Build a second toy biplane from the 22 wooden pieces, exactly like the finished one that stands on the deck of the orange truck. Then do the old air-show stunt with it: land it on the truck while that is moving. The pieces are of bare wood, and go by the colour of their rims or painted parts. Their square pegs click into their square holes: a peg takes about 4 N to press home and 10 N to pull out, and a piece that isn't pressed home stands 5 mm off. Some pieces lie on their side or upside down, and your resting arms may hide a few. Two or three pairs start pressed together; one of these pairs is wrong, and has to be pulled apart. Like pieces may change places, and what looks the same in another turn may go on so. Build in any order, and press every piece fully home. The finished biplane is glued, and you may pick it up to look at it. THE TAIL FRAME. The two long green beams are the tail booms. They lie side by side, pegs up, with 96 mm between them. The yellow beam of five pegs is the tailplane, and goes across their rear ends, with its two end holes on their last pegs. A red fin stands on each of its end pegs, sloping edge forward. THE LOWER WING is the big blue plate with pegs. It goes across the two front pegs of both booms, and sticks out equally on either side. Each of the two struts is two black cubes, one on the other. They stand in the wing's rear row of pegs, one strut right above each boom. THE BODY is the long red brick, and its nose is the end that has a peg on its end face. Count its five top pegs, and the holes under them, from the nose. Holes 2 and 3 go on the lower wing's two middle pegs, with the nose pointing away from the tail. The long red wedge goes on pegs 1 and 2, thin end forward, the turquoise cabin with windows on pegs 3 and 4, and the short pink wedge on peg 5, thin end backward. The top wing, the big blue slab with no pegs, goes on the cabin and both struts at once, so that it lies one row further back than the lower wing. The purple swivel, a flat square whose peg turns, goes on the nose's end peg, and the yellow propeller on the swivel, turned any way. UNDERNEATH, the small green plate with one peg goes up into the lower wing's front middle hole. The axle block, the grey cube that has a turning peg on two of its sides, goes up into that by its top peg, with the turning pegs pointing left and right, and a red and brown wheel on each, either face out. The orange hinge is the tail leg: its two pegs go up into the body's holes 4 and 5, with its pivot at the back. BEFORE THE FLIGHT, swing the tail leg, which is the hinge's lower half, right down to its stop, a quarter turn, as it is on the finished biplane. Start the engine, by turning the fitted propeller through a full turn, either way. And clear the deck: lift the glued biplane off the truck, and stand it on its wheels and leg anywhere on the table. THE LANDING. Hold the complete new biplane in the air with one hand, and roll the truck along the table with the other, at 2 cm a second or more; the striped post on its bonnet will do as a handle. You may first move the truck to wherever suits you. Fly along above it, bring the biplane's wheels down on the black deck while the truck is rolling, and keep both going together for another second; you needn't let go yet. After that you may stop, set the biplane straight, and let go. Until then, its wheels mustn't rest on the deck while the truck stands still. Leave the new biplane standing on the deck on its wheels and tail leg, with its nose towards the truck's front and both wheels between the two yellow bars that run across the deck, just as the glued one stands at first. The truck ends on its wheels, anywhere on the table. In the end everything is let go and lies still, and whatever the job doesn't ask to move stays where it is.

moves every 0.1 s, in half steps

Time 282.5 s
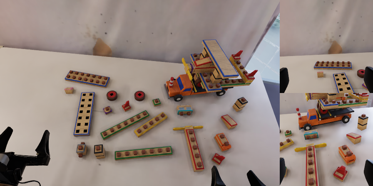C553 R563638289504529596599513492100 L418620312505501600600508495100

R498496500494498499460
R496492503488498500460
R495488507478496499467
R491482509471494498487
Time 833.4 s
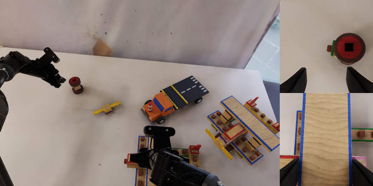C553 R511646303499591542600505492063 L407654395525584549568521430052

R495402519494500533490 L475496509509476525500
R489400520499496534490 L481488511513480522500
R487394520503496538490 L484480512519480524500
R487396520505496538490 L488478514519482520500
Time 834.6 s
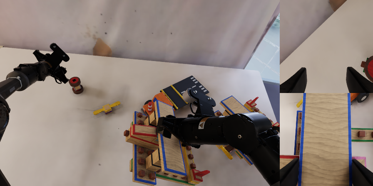C553 R517617309454581536585552493063 L409641401494562579567561457052

R501442490518494540490 L569446505532516496500
R502460488516498542490 L576450498531520492500
R504466487516500542490 L576452496529522490500
R503472490516502542490 L587454488527528488500
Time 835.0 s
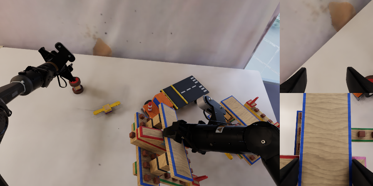C553 R521618306439571536575566494063 L419634401502548588565566462052

R503476492516506542490 L599456482522534487500
R503478492516508540490 L598460479520532485500
R503476495517512538490 L597466473516532484500
R504472499519514538490 L598470466514532482500
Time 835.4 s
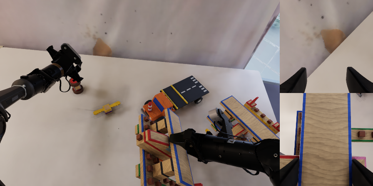C553 R524623303432562540565576492063 L431629399517540590563566459052

R505470503519516538490 L596472463512532482500
R505464507521516533490 L597476456510534483500
R503460508522516531490 L596478450508536483500
R503458508522514529490 L594482449506534483500
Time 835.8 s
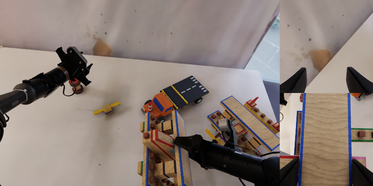C553 R527627303430551550553584489063 L445626392536533587560563451052

R501456510522512527490 L591486443504536483500
R501454510521512523490 L590488437502536482500
R499452508521510521490 L586488436500536482500
R495448509519506520490 L586492432496536484500
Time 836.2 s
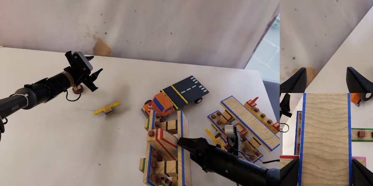C553 R529628303431545557548587488063 L457624384552530580556559442052

R491448509516502516490 L583492428494536485500
R489446508516500514490 L579496427492534485500
R487446506514500514490 L576498421490536485500
R487448506514500514490 L573500417490536485500
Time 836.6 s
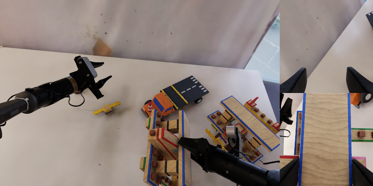C553 R530628303431544558547588489063 L466624376564529571550554433052

R487448506514500514490 L568502418488534486500
R489454506512498513490 L565504414486534486500
R490464503509498509490 L562504411484536488500
R494478503507498505490 L559506413484534488500
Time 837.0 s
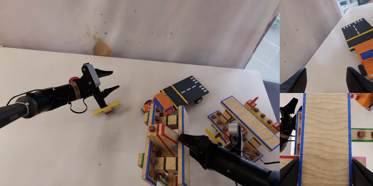C553 R528623304429538560542590493063 L475625364576529558542547422052

R498490502 L554506410482534488500
L551508404481534491500
L546508407481534491500
L543508403479534493500
